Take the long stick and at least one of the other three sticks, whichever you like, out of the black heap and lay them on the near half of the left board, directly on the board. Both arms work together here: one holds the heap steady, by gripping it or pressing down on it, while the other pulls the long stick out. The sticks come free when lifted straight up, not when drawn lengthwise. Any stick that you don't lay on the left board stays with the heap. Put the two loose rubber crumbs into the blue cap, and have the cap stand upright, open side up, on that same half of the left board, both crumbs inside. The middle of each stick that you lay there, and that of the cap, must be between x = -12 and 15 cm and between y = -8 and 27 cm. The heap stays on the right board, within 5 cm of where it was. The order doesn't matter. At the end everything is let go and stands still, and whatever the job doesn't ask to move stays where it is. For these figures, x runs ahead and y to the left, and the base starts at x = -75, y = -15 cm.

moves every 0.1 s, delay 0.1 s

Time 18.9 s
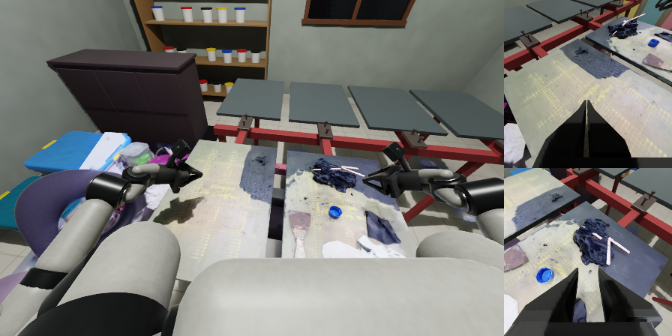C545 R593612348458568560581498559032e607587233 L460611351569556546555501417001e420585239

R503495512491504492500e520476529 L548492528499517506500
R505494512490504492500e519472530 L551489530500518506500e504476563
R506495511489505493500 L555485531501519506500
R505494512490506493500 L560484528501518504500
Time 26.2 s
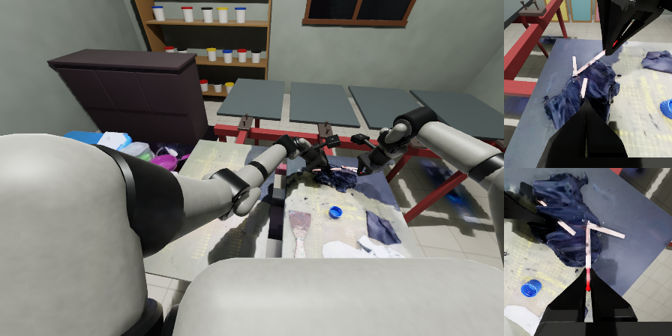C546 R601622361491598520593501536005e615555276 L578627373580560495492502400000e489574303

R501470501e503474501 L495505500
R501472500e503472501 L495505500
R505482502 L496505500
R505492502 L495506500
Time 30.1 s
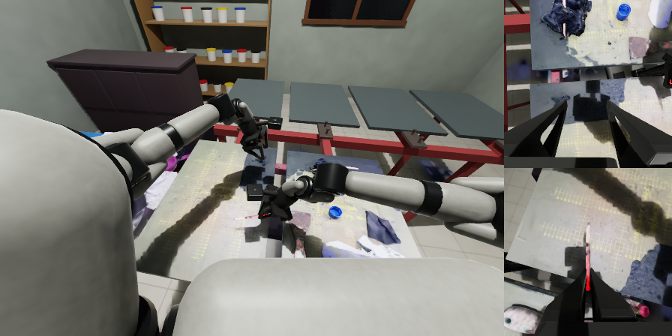C546 R507630319445583493487500599005e606560282 L514609374548587488477500403064e445555300

R491525495499496501496 L498502500
R498515495499498500524
R499506496499499500524
R497498496500499501517
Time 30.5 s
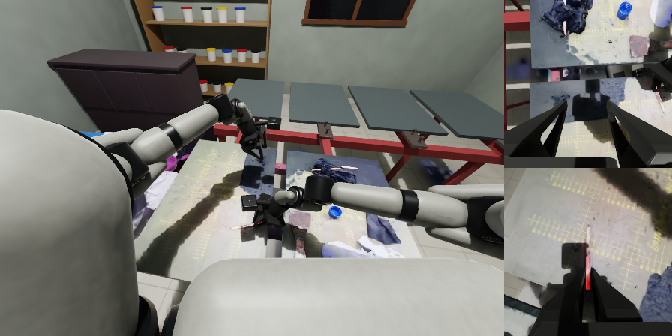C546 R504638318445583491483500599018e603565283 L513610374547587489477499403064e445555300

R497498497
R498498497
R498499497
R499499497
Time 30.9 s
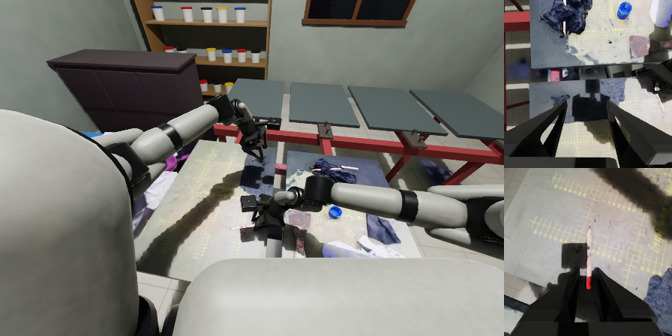C546 R503638318445583490483500598027e603566283 L513610374548587488477499403064e445555300

hold
hold
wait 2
R500486500
R500473500
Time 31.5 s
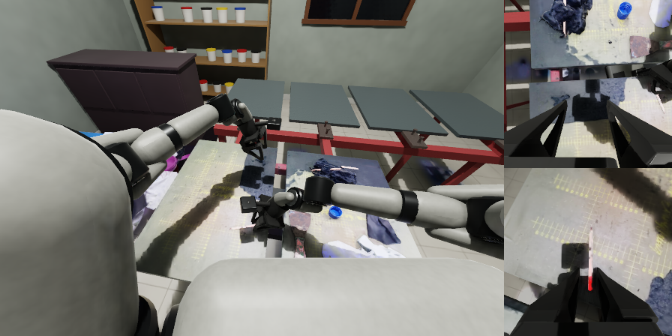C546 R503637317444582490482500598027e603564284 L513610374548587488477499403064e445555300

R518470511501504494500
R538476524501508488500
R551486532502510485500
R552494531502510484500
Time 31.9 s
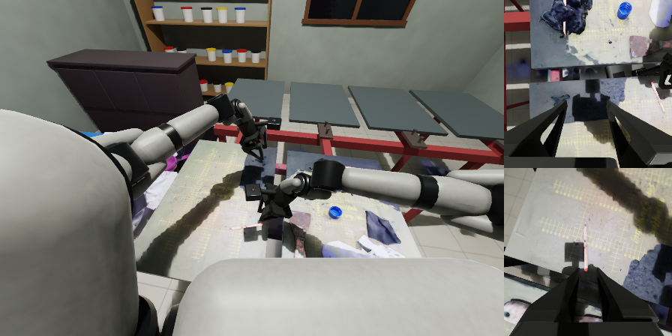C546 R511627322452587494487499599027e606557284 L513610374547587488477499403064e445555300

R552499528500511484500
R553500530499512484500
R554499532499512484500
R553498531499511484500
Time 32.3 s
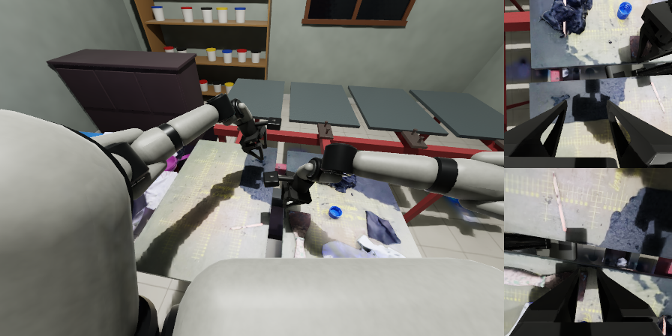C546 R531627333471596500502501600027e607548285 L513610374547587488477499403064e445555300

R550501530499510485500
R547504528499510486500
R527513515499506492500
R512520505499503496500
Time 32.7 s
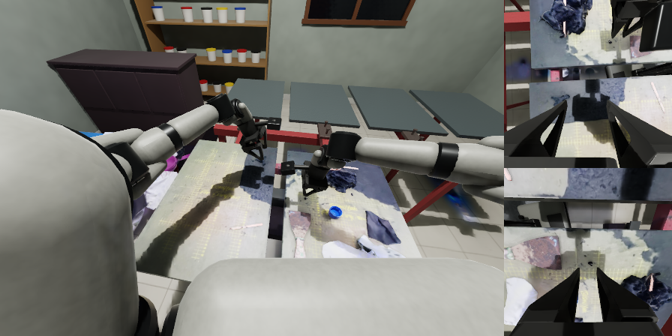C546 R550628345490600502515499599027e606544287 L513610374547587488477499403064e445555300

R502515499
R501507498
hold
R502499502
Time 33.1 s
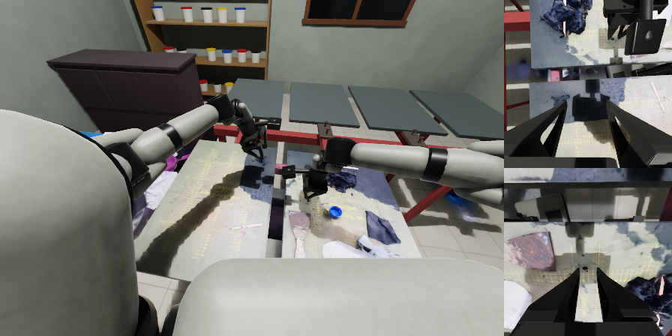C546 R551633344492600500517501599027e605546287 L513610374547587488477499403064e445555300

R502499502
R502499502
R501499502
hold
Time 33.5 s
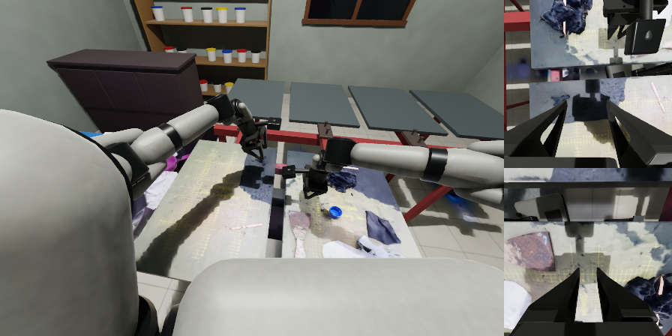C546 R552633344493600500517501599027e605546287 L513610374547587488477499403064e445555300

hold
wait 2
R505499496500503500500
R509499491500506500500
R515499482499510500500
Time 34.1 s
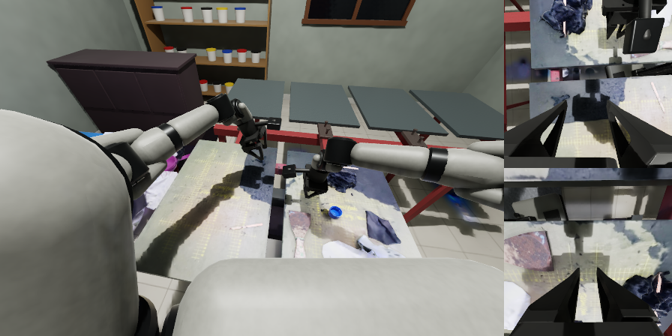C546 R552633345493600502519499598027e606547287 L513610374547587488477499403064e445555300

R520501476499513500500
R522501476499514500500
R522501476498513500500
R517501480498510500500
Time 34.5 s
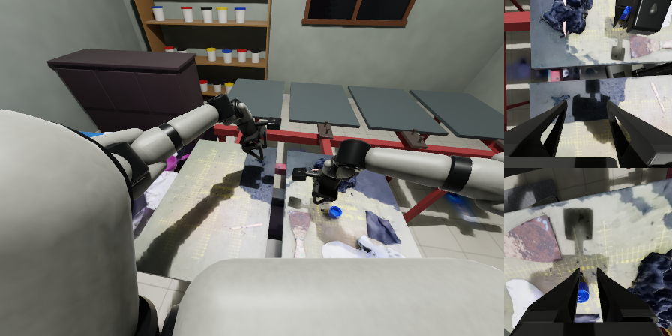C546 R560633338493600504535499594027e611547281 L513610374547587488477499403064e445555300

R512501485498507500500
R506501491499504500500
R502500495
R499499497
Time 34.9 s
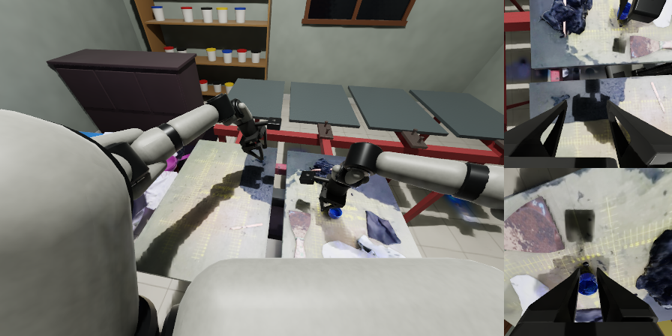C546 R564633333494600503543500590027e614548277 L513610374547587488477499403064e445555300

R499498498
R499498498
R499498498
R500499498
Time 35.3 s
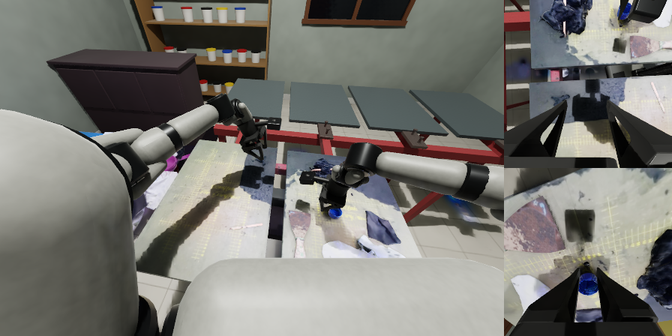C546 R564633333494600503543500590027e614548277 L513610374547587488477499403064e445555300

hold
hold
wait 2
R500504499
R499509498
